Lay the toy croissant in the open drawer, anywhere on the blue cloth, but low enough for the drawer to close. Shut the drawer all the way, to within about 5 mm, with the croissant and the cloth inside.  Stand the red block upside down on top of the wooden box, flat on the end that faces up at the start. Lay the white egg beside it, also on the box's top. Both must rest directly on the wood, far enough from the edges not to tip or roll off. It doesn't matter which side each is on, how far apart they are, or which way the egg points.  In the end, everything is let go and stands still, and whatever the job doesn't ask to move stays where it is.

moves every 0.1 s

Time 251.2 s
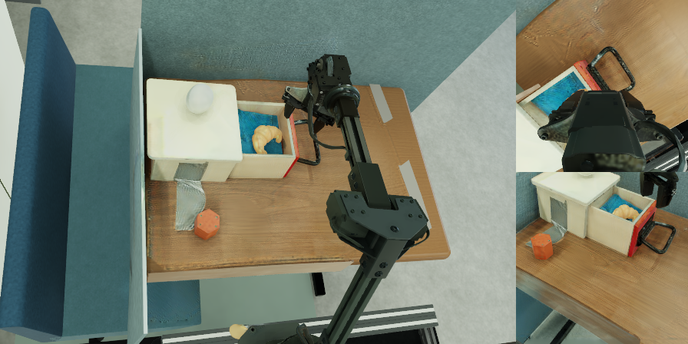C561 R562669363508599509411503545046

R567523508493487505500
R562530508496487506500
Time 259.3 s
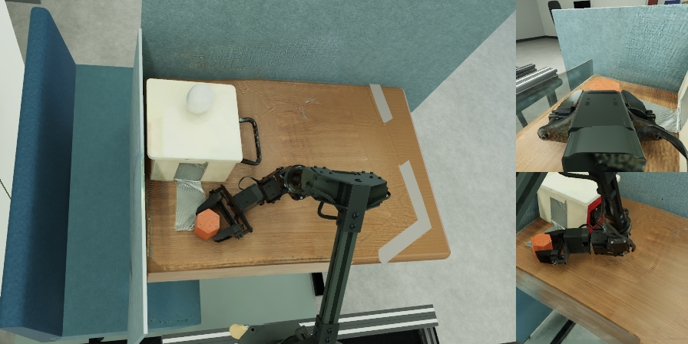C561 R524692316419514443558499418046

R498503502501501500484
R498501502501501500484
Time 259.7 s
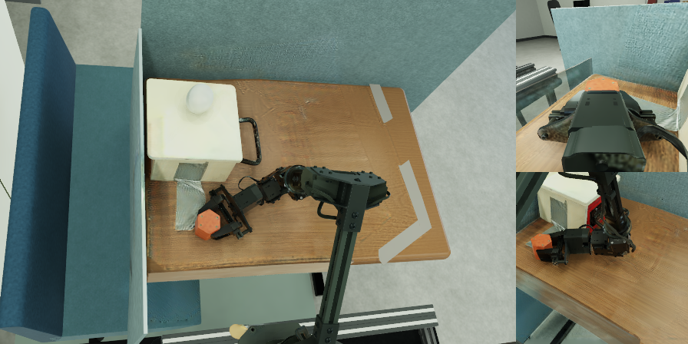C561 R524692317419515443557500418039

R499501501501501500492
R499501501501500500492
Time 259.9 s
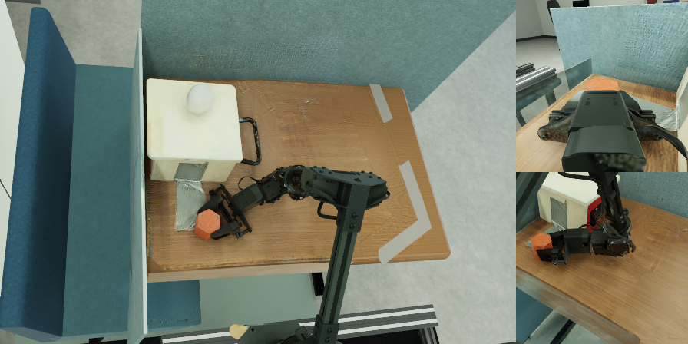C561 R524692317419515444557500418039

hold
R501484499498502500490
R503467498496504499490
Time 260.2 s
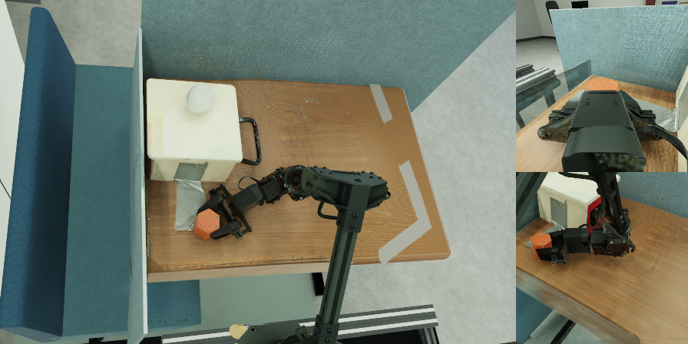C561 R524692317418514444556500417039

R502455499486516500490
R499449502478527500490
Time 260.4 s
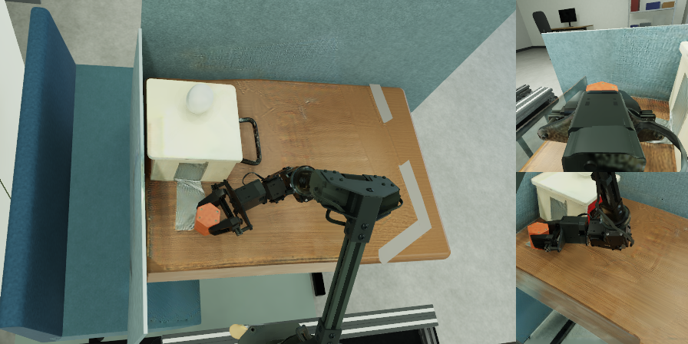C561 R522682317411510455543488411036

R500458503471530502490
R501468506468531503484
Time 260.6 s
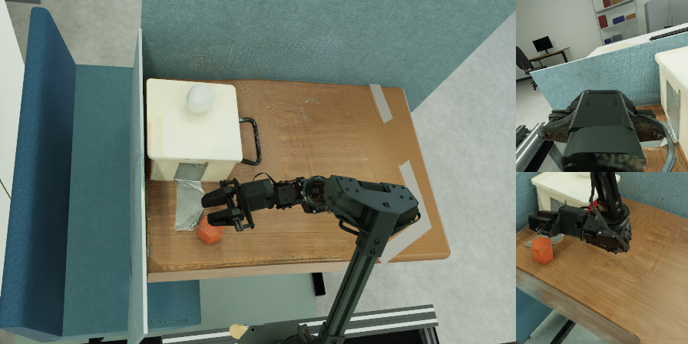C561 R522674318403500476523468408026

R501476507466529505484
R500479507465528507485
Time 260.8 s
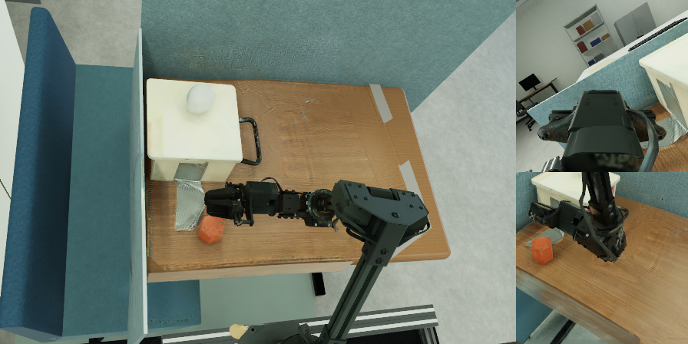C561 R521669320400492498506445417014

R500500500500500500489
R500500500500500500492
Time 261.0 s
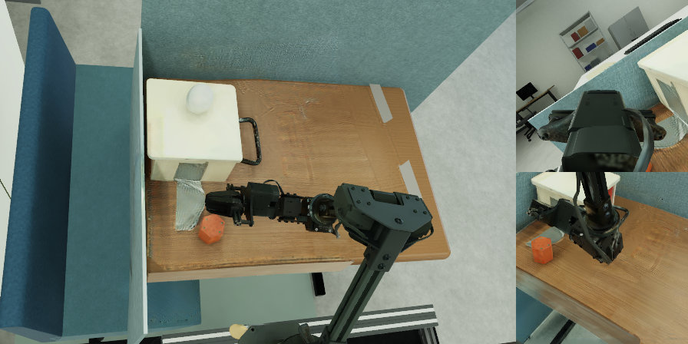C561 R521668320400492500505445416002

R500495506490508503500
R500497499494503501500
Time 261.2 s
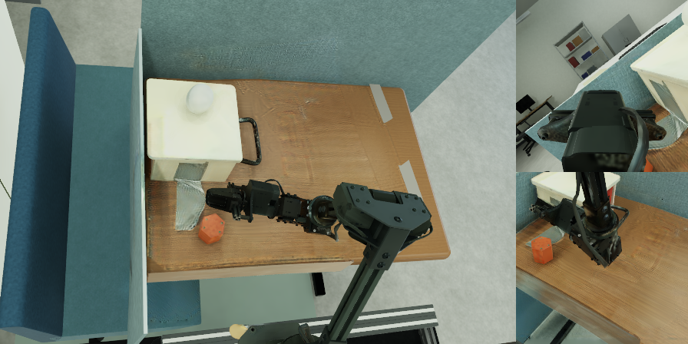C561 R521668322401491505502441420000

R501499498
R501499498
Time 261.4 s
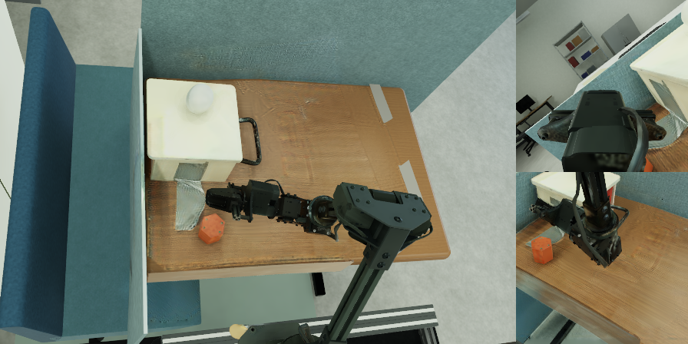C561 R521668322401491505501440420000

R500498499
R503503497508494499540
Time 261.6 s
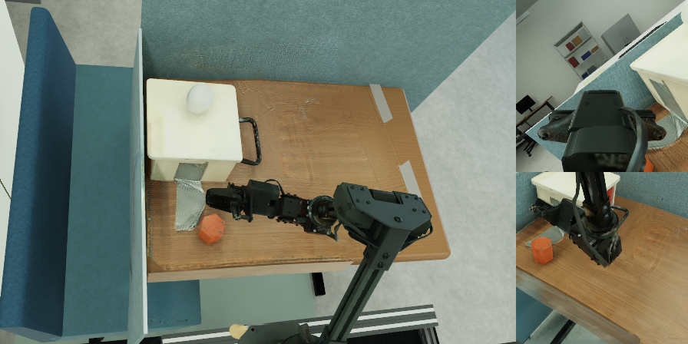C561 R521668321400491503502441419006

R507509494517488497540
R511514494526483497540
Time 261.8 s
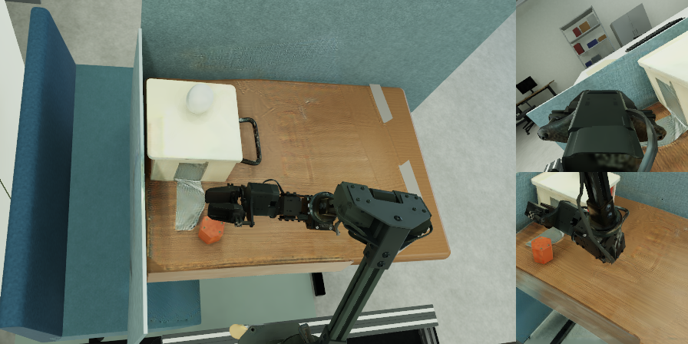C561 R522669319400494495507449414031

R513518494531479497525
R511520494530477499512
